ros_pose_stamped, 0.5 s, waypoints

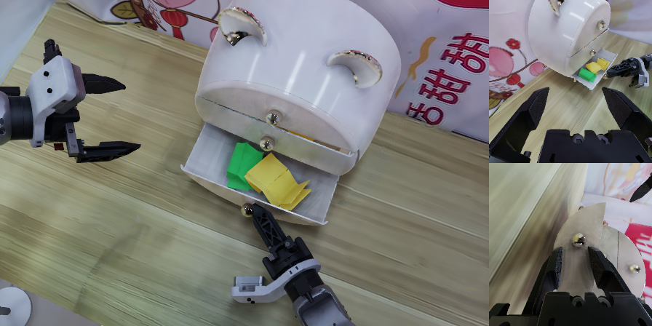R 267 56 57, 61 76 -22, 0 28 96, 37. L 288 251 189, 56 -66 -50, -77 -64 0, 81. Camera 110 16 711, 32 13 -94, 39 -92 0
right_pose: {position: {x: 0.2668, y: 0.0558, z: 0.0566}, orientation: {x: 0.195, y: 0.756, z: 0.569, w: 0.260}}
right_gripper: {position: 0.0371}
left_pose: {position: {x: 0.2880, y: 0.2512, z: 0.1892}, orientation: {x: 0.784, y: -0.366, z: 0.456, w: 0.210}}
left_gripper: {position: 0.0814}

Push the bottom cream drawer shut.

right_pose: {position: {x: 0.3453, y: 0.0537, z: 0.0567}, orientation: {x: 0.204, y: 0.753, z: 0.567, w: 0.264}}
right_gripper: {position: 0.0366}
left_pose: {position: {x: 0.2879, y: 0.2510, z: 0.1890}, orientation: {x: 0.784, y: -0.366, z: 0.456, w: 0.211}}
left_gripper: {position: 0.0818}
